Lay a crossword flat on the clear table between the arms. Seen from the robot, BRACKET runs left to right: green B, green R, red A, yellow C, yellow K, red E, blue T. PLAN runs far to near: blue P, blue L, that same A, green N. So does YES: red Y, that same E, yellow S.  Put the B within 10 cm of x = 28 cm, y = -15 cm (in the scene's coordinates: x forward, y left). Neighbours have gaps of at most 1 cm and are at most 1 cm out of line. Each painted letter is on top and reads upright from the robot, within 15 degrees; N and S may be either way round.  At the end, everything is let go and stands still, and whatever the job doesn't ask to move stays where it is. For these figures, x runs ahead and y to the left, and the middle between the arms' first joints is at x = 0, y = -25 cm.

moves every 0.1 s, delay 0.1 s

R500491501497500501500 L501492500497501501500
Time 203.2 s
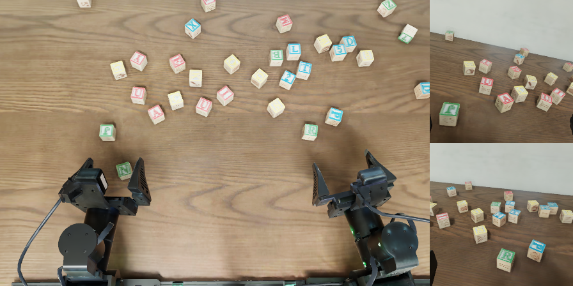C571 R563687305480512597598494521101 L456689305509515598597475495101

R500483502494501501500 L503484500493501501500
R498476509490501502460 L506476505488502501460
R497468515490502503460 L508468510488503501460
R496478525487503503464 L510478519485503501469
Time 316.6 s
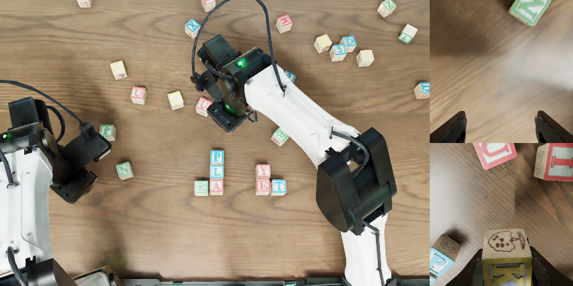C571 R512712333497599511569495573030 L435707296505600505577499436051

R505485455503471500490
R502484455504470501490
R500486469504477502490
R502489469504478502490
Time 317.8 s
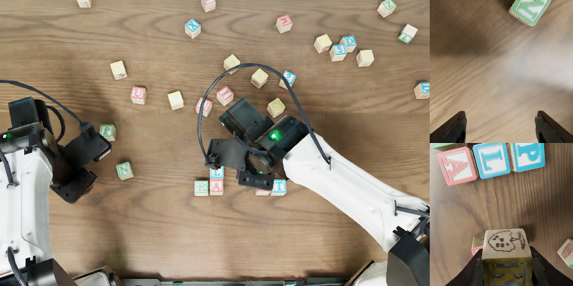C571 R521709303492599513515488598030 L435707296505600505577499436051

R501503483502485501490
R498503489500489501490
R497505493499493501490
R497507494498495500490
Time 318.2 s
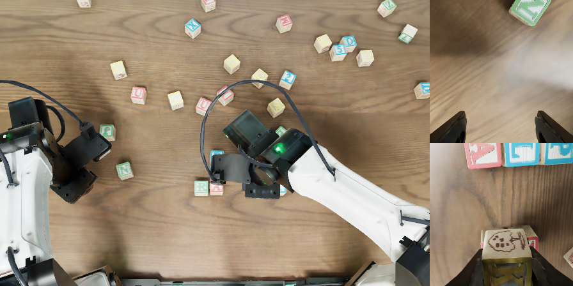C571 R523711300492599513503487599030 L435707296505600505577499436051

R498510493497496500490
R498513493497496499490
R498514493496496499490
R499514492496497498490
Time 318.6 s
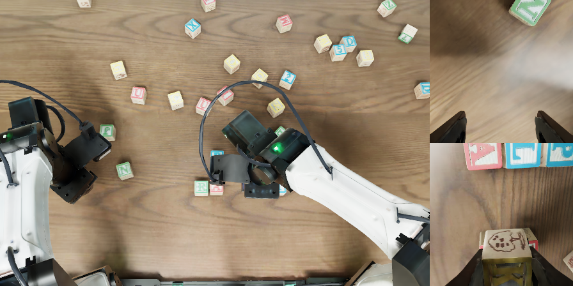C571 R522712300492599512502488599030 L435707296505600505577499436051

R499511492497497499490
R498507493498497500490
R498505493498497500490
R498505493498497500490
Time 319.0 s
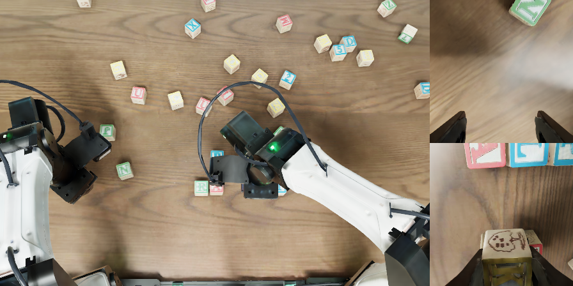C571 R522714299493599511501489599030 L435707296505600505577499436051

R498505493498497500490
R498505493498497500490
R498505494498497500490
R499504496
R498502497
R498501498
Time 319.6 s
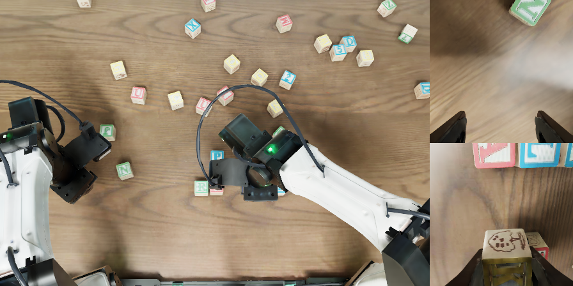C571 R523715298494599509499490600030 L435707296505600505577499436051

R498500498
hold
hold
hold
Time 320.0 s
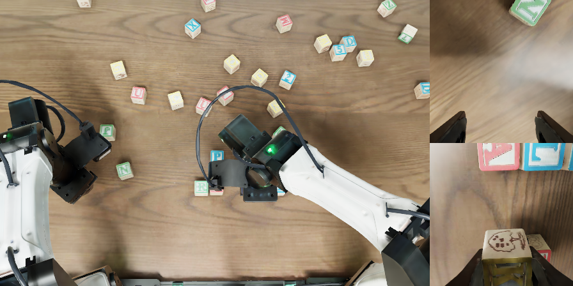C571 R522715298493599509498491600030 L435707296505600505577499436051

hold
R499508498497501500490
R498515495494501500490
R498517494493501499490
R499516496495501498490
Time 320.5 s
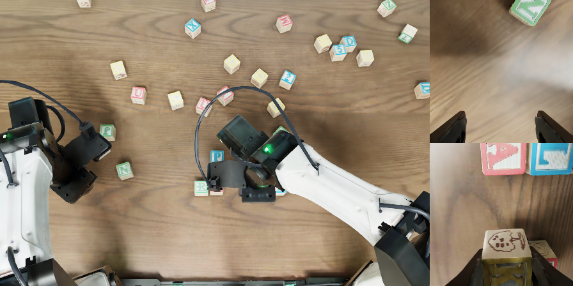C571 R522718297494600505498495600030 L435707296505600505577499436051

R499512499497501499490
R499510500498501499490
R500509500
R501507500499501499490
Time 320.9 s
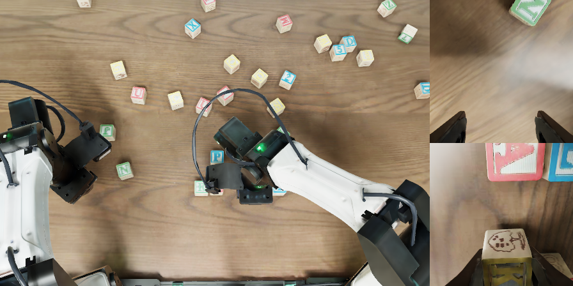C571 R521723296495600501498498600030 L435707296505600505577499436051

R502507501499501498490
R502507503500501497490
R502507504501501497490
R501503505
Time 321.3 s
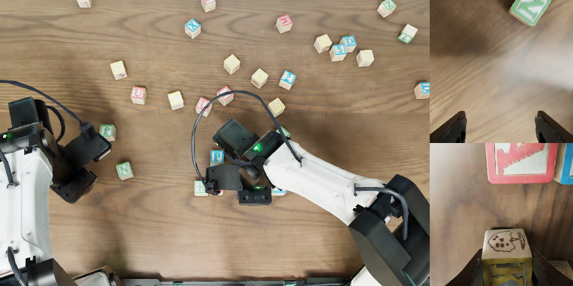C571 R522726296497600500498500600030 L435707296505600505577499436051

R502500505
R502500505
R502500505
R502500505
R502500505
R501500504
R501500504
R501500503
R501500503
